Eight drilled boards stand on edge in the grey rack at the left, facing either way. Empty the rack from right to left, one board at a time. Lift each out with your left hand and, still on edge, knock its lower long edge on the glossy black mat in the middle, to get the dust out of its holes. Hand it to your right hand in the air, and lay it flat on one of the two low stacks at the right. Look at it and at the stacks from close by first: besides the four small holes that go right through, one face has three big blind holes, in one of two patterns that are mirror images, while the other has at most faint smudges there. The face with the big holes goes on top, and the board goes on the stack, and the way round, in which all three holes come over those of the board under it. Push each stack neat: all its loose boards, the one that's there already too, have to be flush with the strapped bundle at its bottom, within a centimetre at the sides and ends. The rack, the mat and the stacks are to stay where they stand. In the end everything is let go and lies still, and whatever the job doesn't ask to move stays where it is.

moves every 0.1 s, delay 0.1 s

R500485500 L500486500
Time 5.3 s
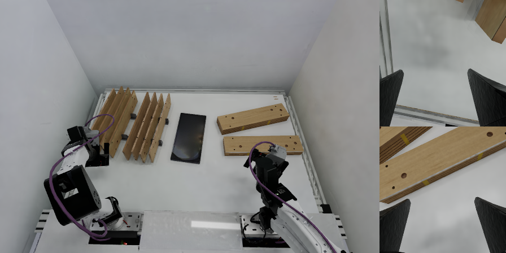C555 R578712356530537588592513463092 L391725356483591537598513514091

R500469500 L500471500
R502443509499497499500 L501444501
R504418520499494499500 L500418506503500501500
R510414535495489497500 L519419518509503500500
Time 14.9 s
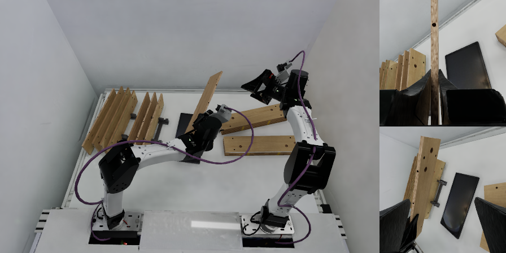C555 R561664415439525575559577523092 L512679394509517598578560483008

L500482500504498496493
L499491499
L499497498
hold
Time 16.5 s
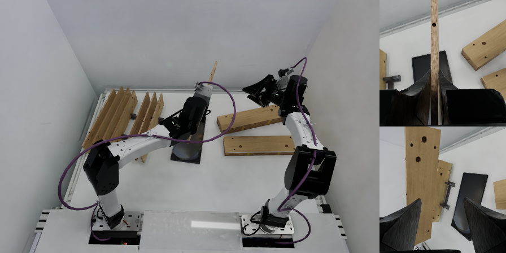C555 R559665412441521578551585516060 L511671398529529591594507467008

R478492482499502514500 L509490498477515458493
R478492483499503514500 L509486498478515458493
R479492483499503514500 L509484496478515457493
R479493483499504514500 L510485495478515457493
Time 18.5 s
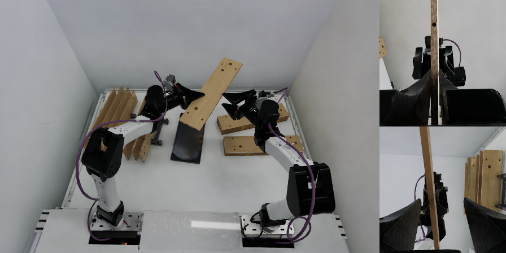C555 R534662402446501584508600504060 L513658403587491549494401491008

R485493512503502501500 L497513502496502499493
R491494506503501501500 L498511502497501500493
R495496502 L500506501
R495496500
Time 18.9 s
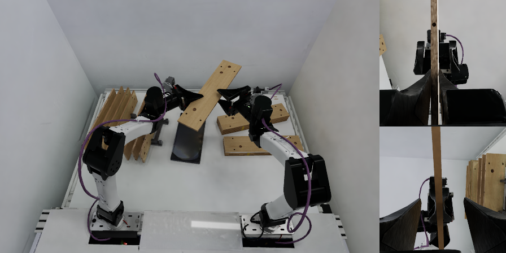C555 R530662406447500585508600504060 L512661404588492547493400495008

R495497500502500501460 L501497499
R495497500502500501460 L500496499
R495497500501500501460 L500497499
R496499499501499501477 L500497499
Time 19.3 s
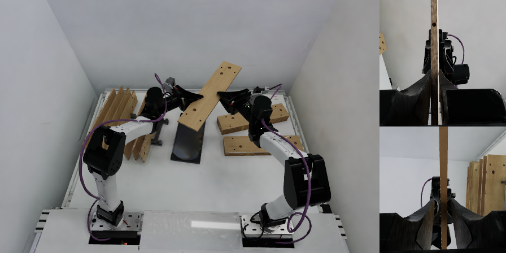C555 R530661406447499585508600505020 L512662404588492547493400496008

R498499499500500501482 L500497499
R499498499501500500493
R499499499501500500493
R499499499501500500493
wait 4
L500499500500500501525
L500499500500500501525
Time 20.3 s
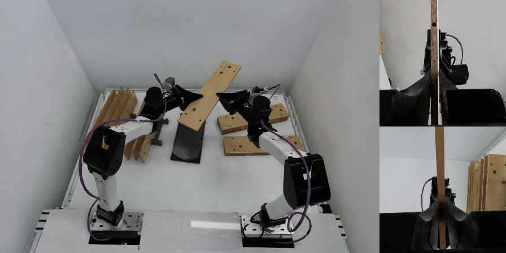C555 R529661406448499585507600505008 L512661404588491547493400495008

L484501503500500501523
L468502505
R514507504498504498493 L449509506501499507500
R525515508495508497493 L434518507502497513500
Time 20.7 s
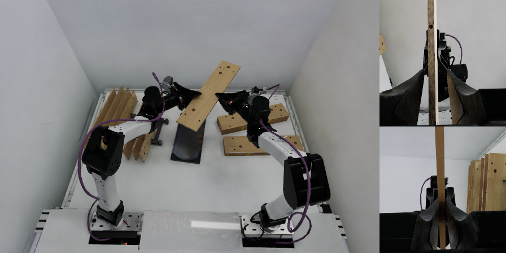C555 R528661406447499585507600505008 L508660405588491547493400494031

R544530514490515495493 L441529502505495523500
R562544519485522492493 L454538496506495531500
R574554522482527491493 L466548491505495537500
R577556522480528490493 L470557489504495540500
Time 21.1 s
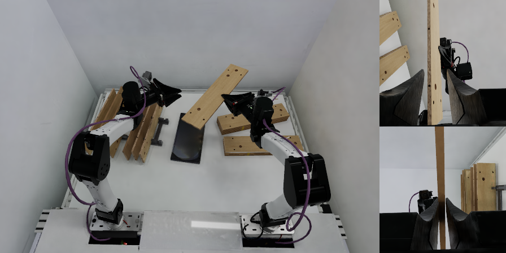C555 R538668409458507590511599498008 L488661408583500555511402483031

R576557521480528490493 L466563492503492542500
R575559521480527490493 L460565496503490543500
R576561521479527490493 L456565497504488544500
R576559520479527490493 L455564496504488544500
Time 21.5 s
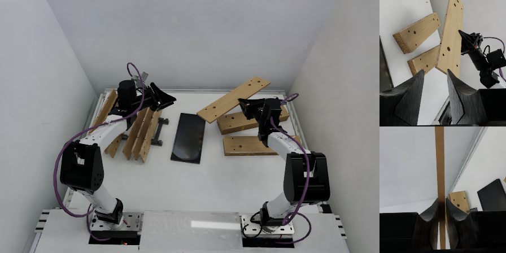C555 R560683415484525595515596477008 L481670406576521562545415473031

R572548519481526490493 L454563495504488544492
R568536520485525490493 L453561495505488544492
R557523517489520491493 L453558495505488544493
R548517513491517493493 L453556494506488543500
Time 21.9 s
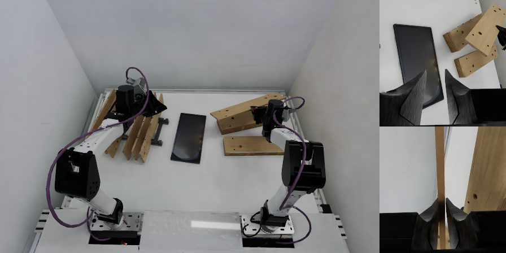C555 R579701420510544589515588455008 L469682405556539573577442473025

R533508507494511495493 L454552494506488543500
R521501504497507497493 L456549494507488542500
R513495502499504498493 L462539498507490536500
R510493502 L468528501507491529500
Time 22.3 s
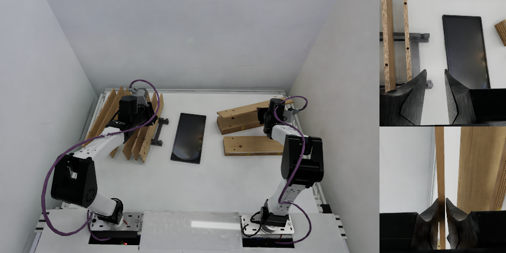C555 R586706422520549585514584448008 L457696402532551580595477477024

R509493502 L478516504506494519500
R509493502 L487508504504496511500
R508493502 L494505502502498506500
R507494502 L497505501500498503500
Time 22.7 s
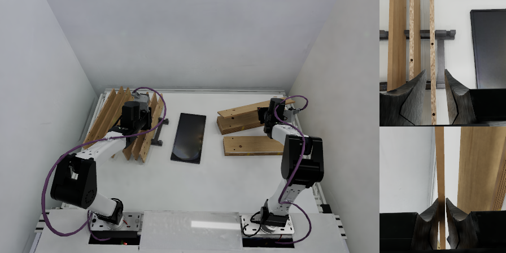C555 R587705422522549584514584448008 L451700403518550585598497481024

R504497500 L499507499
L500508499
L501508498
L500508498
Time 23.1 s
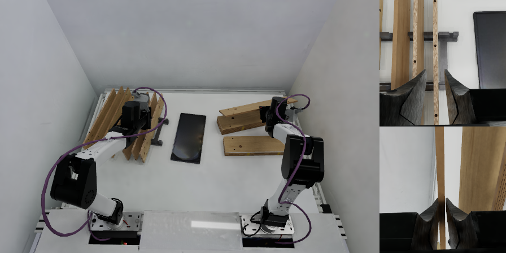C555 R589704423523549584514584447008 L451699404516549585598499482024

L500508499
L500506500
L500504500
L500504500
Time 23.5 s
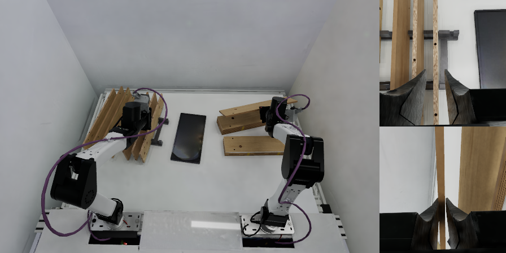C555 R589704423523549584514584447008 L451700403516550585598499482024

L500504500
L501504500
L500504500
L500503500
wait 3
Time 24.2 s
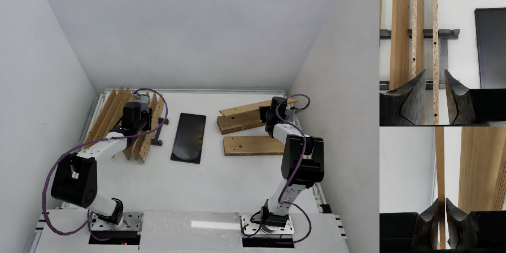C555 R589704423523549584514584447008 L451701403516551585598500482024

R501508497 L501514500
R502517494500500499493 L501528500500501499500
R502525495 L502543500
R502533495 L502549501
R502536498 L502535505503500499500
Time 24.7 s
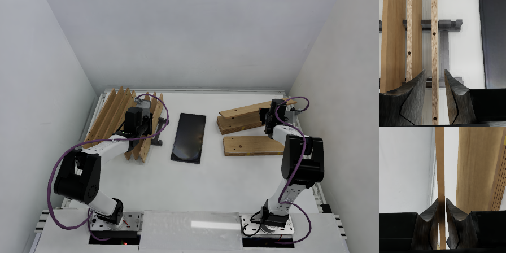C555 R589707422523548584514584448008 L450712401515554583598500482024

R502539500 L503520508506500498500
R502540499 L503501510507500498500
R502537498 L503492510507501497500
R502527498 L503490508505501498500
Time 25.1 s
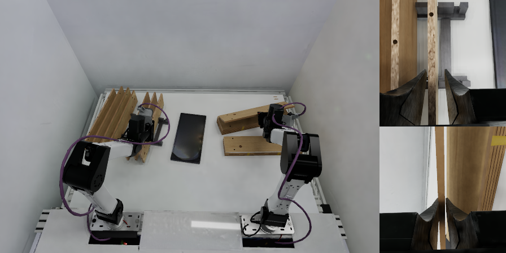C555 R589715422523549584514584448008 L450722401515554583598500482024

R502519498 L502492505504501498500
R502513498500501500540 L501495503
R502512498499501500540 L501496502
R502515497498501500540 L501498501
